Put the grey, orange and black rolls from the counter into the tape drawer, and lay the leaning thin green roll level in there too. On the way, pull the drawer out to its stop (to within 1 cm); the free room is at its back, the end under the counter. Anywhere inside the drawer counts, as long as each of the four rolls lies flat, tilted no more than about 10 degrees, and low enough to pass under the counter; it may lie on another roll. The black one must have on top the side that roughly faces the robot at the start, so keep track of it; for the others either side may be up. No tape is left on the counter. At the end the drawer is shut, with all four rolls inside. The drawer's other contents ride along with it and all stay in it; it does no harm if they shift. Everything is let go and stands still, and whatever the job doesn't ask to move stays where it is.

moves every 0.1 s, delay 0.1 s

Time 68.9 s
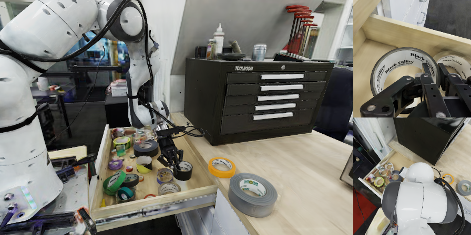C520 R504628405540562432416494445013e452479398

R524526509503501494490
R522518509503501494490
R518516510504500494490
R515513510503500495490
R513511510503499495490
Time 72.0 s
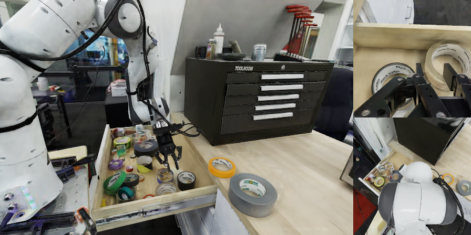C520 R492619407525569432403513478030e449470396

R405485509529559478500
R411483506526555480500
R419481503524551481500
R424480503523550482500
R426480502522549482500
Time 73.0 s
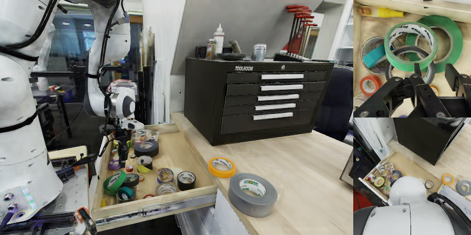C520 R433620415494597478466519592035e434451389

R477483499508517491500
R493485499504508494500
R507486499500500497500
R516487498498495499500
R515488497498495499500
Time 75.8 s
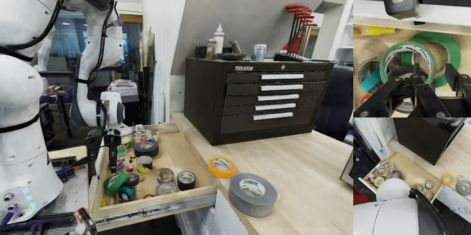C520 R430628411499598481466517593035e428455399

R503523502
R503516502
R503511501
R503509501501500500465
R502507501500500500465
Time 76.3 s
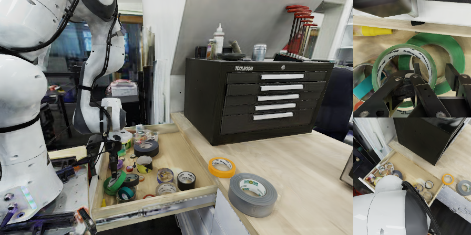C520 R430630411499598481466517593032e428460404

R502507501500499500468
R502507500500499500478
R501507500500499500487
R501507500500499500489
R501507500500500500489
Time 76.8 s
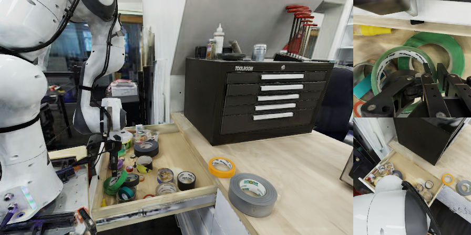C520 R430631411499598481466517592011e428460404

R502507500500500500489
R502506500
R502505500
R502504500
R502503500
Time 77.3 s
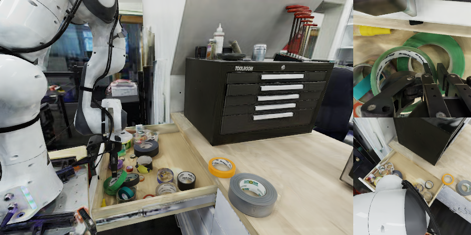C520 R430631411499598481466517592011e429460404

R502503500
R502486500
R502470500
R507454503500499500490
R512441504498497500490
R519446502493486502490
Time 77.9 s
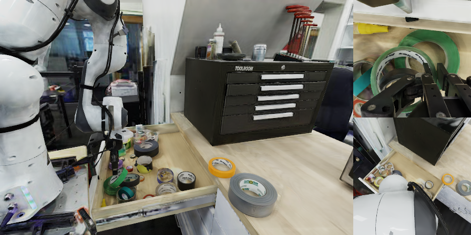C520 R431626415498598483466516593011e431457399

R523457499488474505490
R539472503482458509490
R553484512477447513490
R567492521474441516490
R573497527472439519490
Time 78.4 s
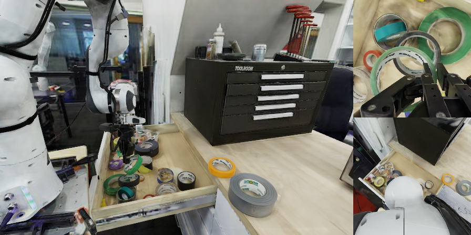C520 R453615418507592460419528552011e436454390

R571501528472442519490
R569503527473445519490
R569504525474447517490
R569502525475448516490
R565504524476450515490
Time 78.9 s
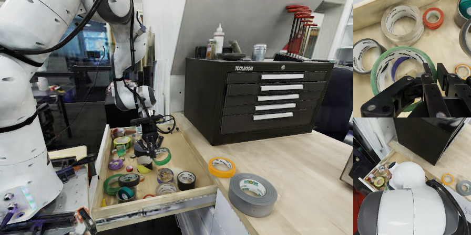C520 R482616427525579444403515480011e443466397

R561505522476452513490
R546512517480462510490
R533517513484472508490
R521525512491487504490
R515530512496499501490
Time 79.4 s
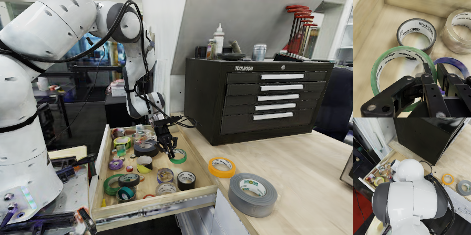C520 R498622432539573444418500443011e448478403

R513537513498503500490
R513542513499503500490
R508539510
R503534508
R499525508
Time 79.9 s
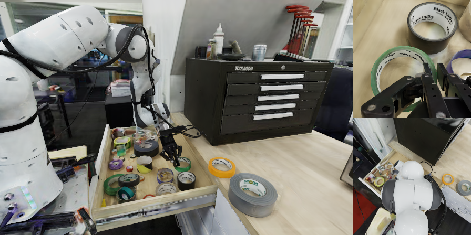C520 R503638433537573442415500447011e451491406

R499518509
R499511510
R499510510
R497509508
R496508508
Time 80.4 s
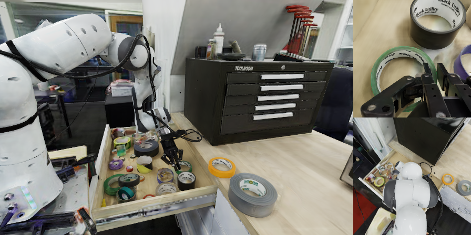C520 R504640433538572441416501446011e451496408

R495508507
R495508507
R495508507
R495508507
R495508507
R495508507
R495508507
R495508507
R497503504500500501517
R500499500500500501517
R499498500500500501517
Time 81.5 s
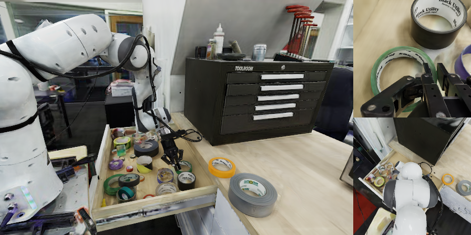C520 R505640433538571441415501447017e451496408

R498497500500499502515
R496480502501499502506
R494462504
R495430497502500503500
R495402488502500504500
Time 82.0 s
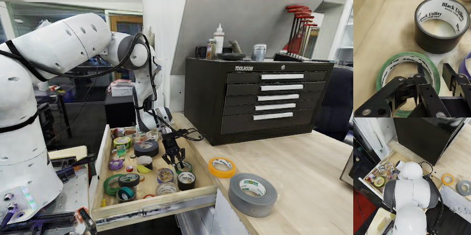C520 R508635434539571442416503446028e451490404

R498392459509505507500
R499393433516510510500
R504411407522513513510
R507427392526514514510
R511441389528514514514
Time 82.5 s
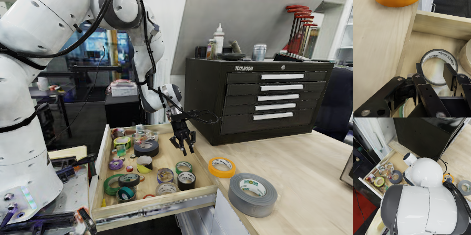C520 R519604414528583452410506457039e450464386

R514449395528514513505
R517459411526512511510
R521467425524510509505
R525477438522509508512
R530484445521508508507
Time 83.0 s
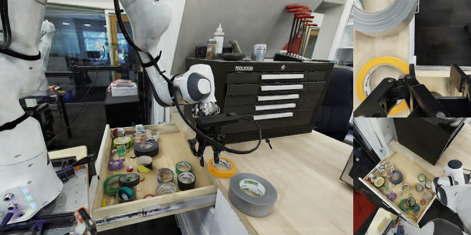C520 R534590372508597479403503478053e449450356

R536490451521508507512
R544495454521508507505
R542501464519506506509
R537505474516505507500
R522505496511502505507
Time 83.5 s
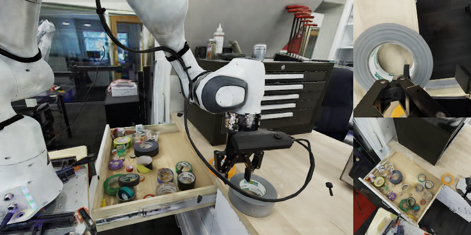C520 R548589350502600496401502489066e452452344

R510503513508499504500
R496499529504497503500
R487496536502496502500
R486494530501497502500
R486493523
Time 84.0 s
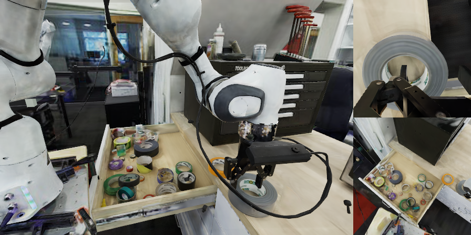C520 R552591352501600500401501488069e456456340

R487493515
R488492510
R488492509
R488492509
R489492509
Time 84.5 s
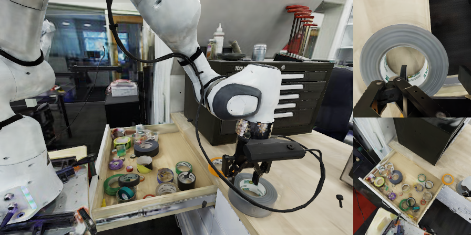C520 R551591354501600500401501487069e456456342

R491492508
R493494506
R496497503
hold
hold
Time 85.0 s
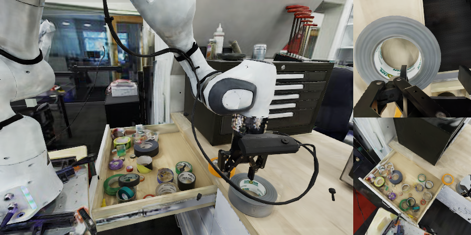C520 R548589356500600500401500487069e454454343

R502502499
R502502499
R502502499
R502502499
R502502499
R502502499
R502502499
R502502499
R502502499
R502502499
R503501499
R503500500
R503500500
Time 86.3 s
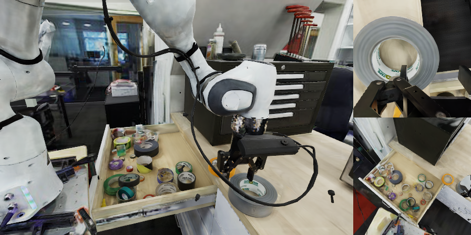C520 R548589356499600500401499487069e454454342

R503500501
hold
hold
hold
hold
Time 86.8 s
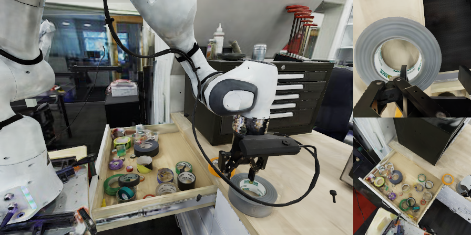C520 R548590356500600500401500487069e455455342

hold
R499512501
R499525501
R500536500
R502543500
R505537498
R506530498498499498500
R507517497497499497500
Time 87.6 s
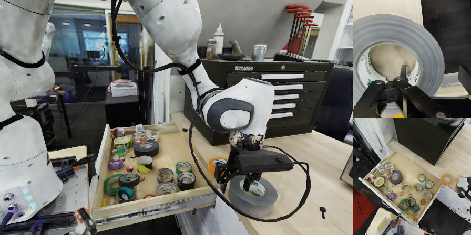C520 R546602357497600503401497488069e460460341

R507508497497499497500
R506503497497499497500
R505501497497499497500
R505501496497499497460
R504500496497499497460
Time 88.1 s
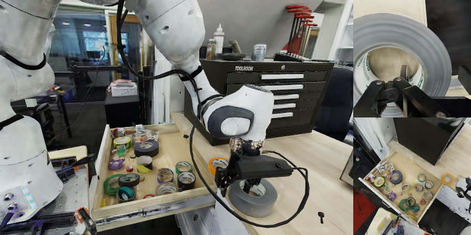C520 R547604357497600502401498487066e461462341

R504500496497499497460
R504501496497499497460
R502501497498500498460
R500501499499501499463
R500501499499501499463
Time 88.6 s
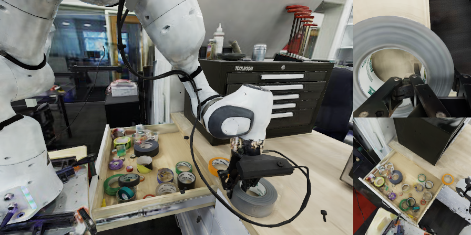C520 R548604356499600501401499486037e461462342

R500501499499501499463
hold
hold
hold
hold
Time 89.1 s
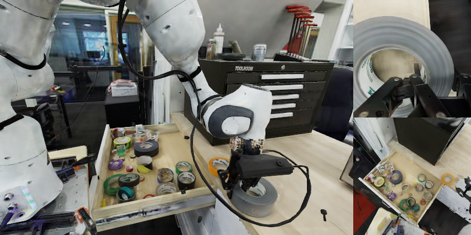C520 R548604356499600500401499486037e461461343

R499484500
R499467501
R494447510
R488427518
R468433543
R449447564
R433468581501501503490
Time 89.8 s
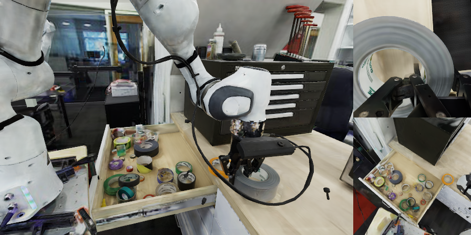C520 R545589368502600499401502486037e454454347

R424483590501501503490
R422490588501502502490
R425490583
R430490571
R434489562
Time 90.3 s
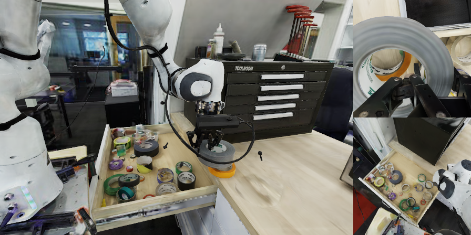C520 R519591402498600499401498485037e446447359

R437491556
R439494554
R443499556
R447503559
R454508562
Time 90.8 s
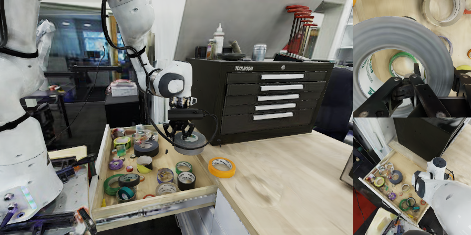C520 R496594425498600499401498486037e441447369

R460514566
R468522569
R476528572
R485534575
R490538577
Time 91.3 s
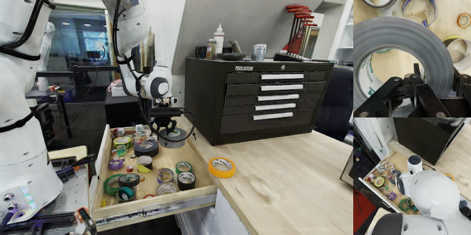C520 R481602448499600499401499486037e442453381

R496546574
R500551571
R506561557
R510568546
R514565527
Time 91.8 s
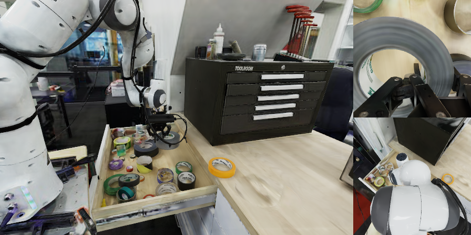C520 R476625471499600499401499486037e448473398

R517559514
R517544506
R517531503
R514518505
R511511507
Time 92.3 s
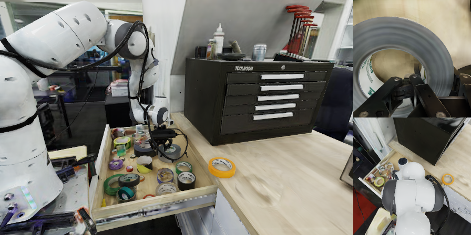C520 R479643470499600499401499487037e451487404

R508506508
R500500500500500500490
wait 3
R500499500500500500520
R500499500500500500520
R500498500500500500520
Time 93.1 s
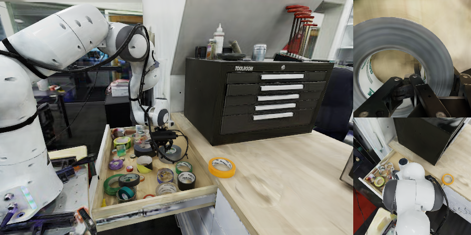C520 R479643471499600499401499487043e452488405

R500497499500500500513
R500481499
R500465499
R502435495
R501409490
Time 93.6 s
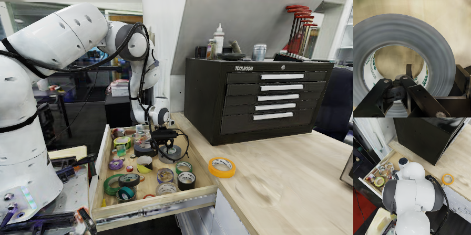C520 R481635473501600501401501486056e451481401

R510399467498500502500
R519399445497500503500
R533418418497500503500
R542438401497500504500
R544454395497500504500
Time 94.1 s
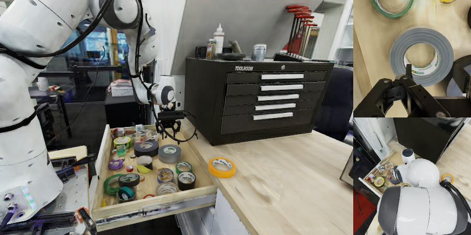C520 R498606456503600501401503487056e450463386

R542462398498500505500
R536468411498500505500
R532471422499499504500
R529475430499499504500
R529478433500499504500
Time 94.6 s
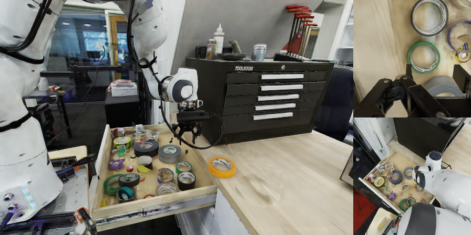C520 R518598423503600500401503488056e451454369

R530482434500499504500
R532485433500499504500
R533489435500499504500
R535491438500499504500
R530494450501499504500
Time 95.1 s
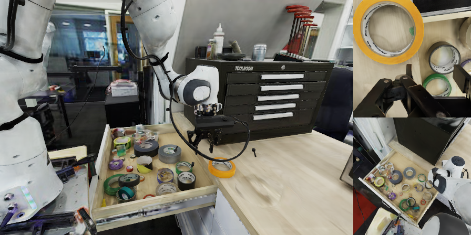C520 R532595400503600499401503487056e453453360

R525497462501499504500
R512500482502499505500
R502501497502500505500
R493501510502500505500
R487500517501500504500
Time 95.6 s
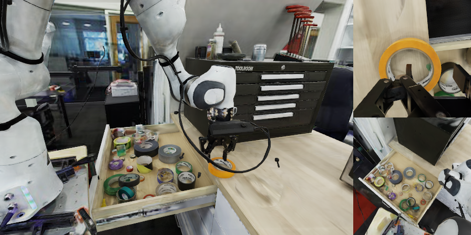C520 R539595390503600499401503487056e455454355

R488498516501500504500
R489498512501500504500
R491497507501501504500
R492497503501502504500
R492497502501502504500
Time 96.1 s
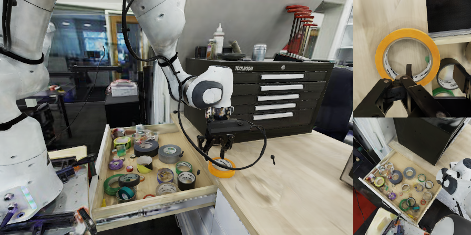C520 R538595393503600499401503485056e455455356

R492497502501502504500
R494497502501501503500
R496496501
R499496500
R500496498
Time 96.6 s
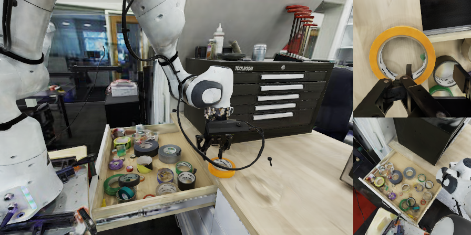C520 R536595394500600500401500488056e455454356

R501497498
R500498498
hold
hold
hold
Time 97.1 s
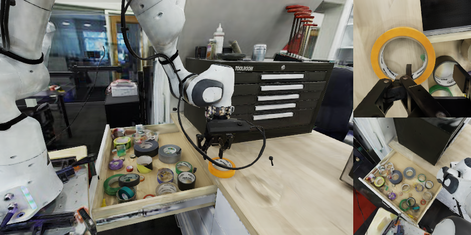C520 R536594394500600500401500487056e455455356

hold
R498512500
R498522500
R498533500
R500540500
R504538500
R507532500
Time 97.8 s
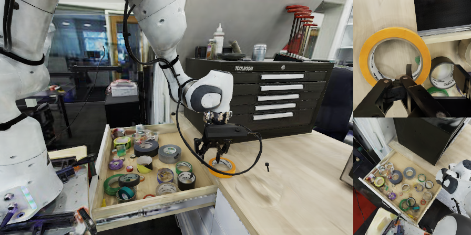C520 R533601393497600501401497487056e457457356

R510523501499500497500
R512515501499500496500
R513511501499499496500
R512510501499499496500
R511509501499499496460
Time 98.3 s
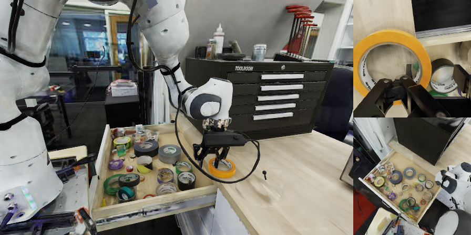C520 R533605393496600501401496488056e459459356

R511509501499499496460
R510509501499499496460
R510509501499499496460
R508509501499500497466
R505507501499501498476
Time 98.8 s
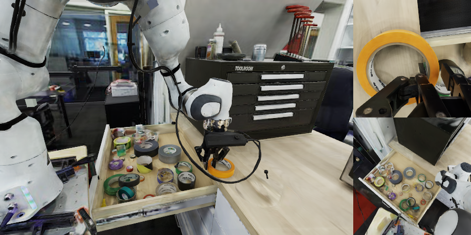C520 R535606393499600501401499486018e459460356

R503505501499501499482
R503505501500501499482
R503505501500501499482
R503505501
R500491502
R497476504
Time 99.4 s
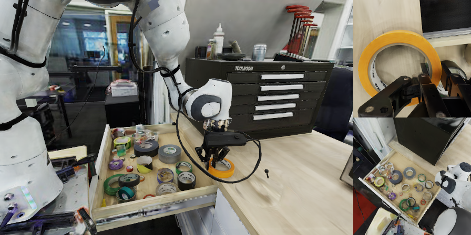C520 R535606393499600500401499486018e459459357

R481464515
R465454526
R438462542
R417473552
R407485559
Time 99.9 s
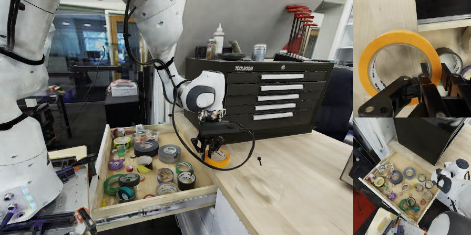C520 R523598408500600501401500486018e453454362

R408492561
R416497562
R425499563
R438502562
R449505562
